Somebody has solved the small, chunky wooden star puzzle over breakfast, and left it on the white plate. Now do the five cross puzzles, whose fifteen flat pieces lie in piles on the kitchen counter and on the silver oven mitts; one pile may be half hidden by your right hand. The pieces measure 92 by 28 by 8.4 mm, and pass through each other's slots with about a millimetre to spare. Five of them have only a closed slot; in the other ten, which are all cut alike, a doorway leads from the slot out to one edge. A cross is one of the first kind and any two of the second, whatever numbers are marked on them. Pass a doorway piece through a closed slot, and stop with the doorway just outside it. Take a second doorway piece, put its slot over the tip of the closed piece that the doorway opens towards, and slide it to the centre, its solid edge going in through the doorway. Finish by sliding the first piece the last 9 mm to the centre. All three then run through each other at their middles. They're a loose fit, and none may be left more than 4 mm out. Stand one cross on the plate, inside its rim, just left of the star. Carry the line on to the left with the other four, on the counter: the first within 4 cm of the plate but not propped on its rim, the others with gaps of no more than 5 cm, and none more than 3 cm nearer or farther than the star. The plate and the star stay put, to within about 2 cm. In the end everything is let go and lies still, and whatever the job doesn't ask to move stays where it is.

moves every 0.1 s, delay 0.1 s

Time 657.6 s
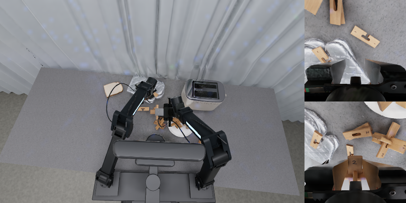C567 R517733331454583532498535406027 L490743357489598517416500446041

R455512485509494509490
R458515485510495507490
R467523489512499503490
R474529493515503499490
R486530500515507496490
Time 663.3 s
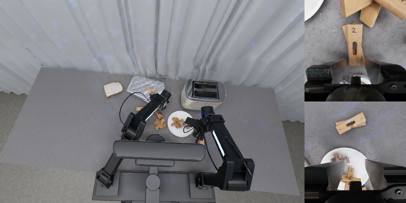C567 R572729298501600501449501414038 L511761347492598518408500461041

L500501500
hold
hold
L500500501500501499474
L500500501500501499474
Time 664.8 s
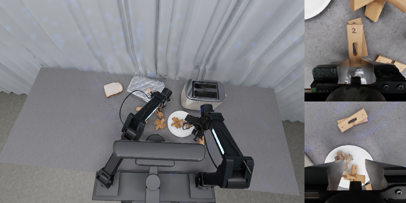C567 R571728303501600502441502419038 L513756349494598520408502461027

R465500542499541509500 L494487505503488479490
R460501544498547510500 L489494508508485473490
R455504543496550511500 L487498514514485470490
R453506541495551511500 L487496519518487469490
R451509538492551511500 L485486521522489470490
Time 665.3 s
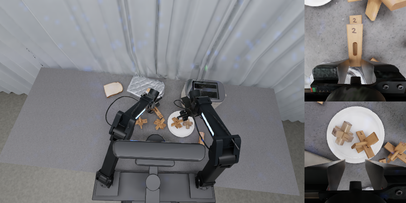C567 R554727324490599504404492472038 L506755349522594527423534445027

R449511535491551511500 L482479521524490471490
R447514530489551511500 L479471513525492474490
R445516527488550511500 L476466505526494475490
R444519523485550510500 L475460491526496477490
R444521520484549510500 L474454480526497479490
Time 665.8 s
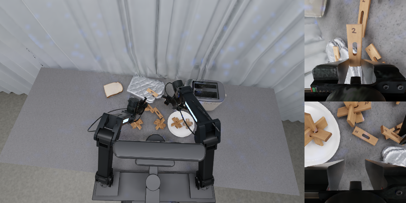C567 R529732342477597504415478548038 L493749351549565558455576453027

R444525514482549509500 L477451469524499482490
R444527510480548508500 L480451463523501484490
R448533505480544507500 L486456464519502488490
R454537500481540506500 L490461467516502490490
R467538499485530504500 L495469475512502493490
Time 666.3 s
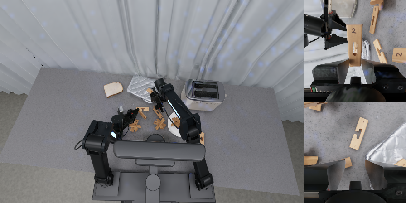C567 R502744348464593500471489595038 L481733334559533574478594476027

R477537500489522502500 L497476481509502495490
R490531501494513500500 L499484491507502498490
R496525499497506499500 L501489497505501499490
R500516499 L501492500503501499490
R501512498 L501495500
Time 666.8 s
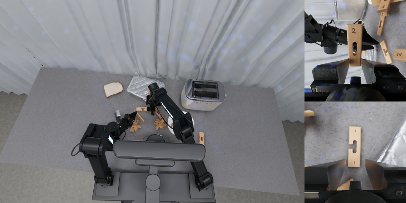C567 R494755349460592499496499600038 L479726328562523575483597484027

R501510497 L502495500
R501510497 L502495500
R501510497 L501496500
R501507498 L501497499
R501503499 L501498499
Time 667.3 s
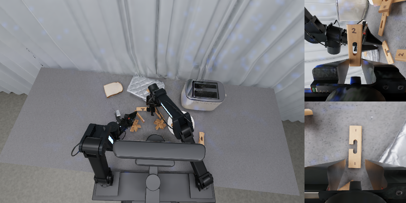C567 R494757348461592498496500600038 L480725328562522575483597485027

R501502500
hold
hold
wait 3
R500505500
R501511500500501500500
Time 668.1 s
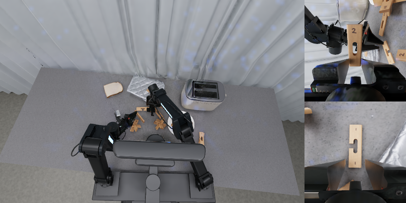C567 R494758348461592498496500600038 L480725328562522575483598486027

R501513500
R500513501
R500508502
R500505501
hold
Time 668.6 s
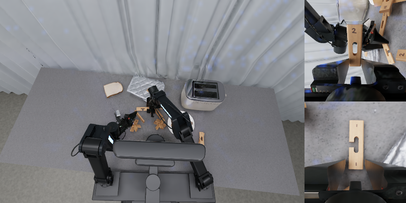C567 R494763348462592498497501600038 L480725328562522575483598486027

hold
hold
hold
R501501500500500500478
R500500500500500501478
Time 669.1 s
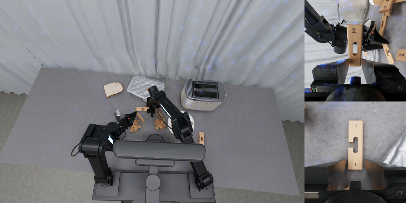C567 R494763348461592498497501600033 L480725328562522575483598486027

R501500501500500500488
R501500501500500500490
R501500501500500500490
R501500501500500500490
R501497500
R501495500
R500489500
R500482500
R511472497498500500490 L509501501500502500490
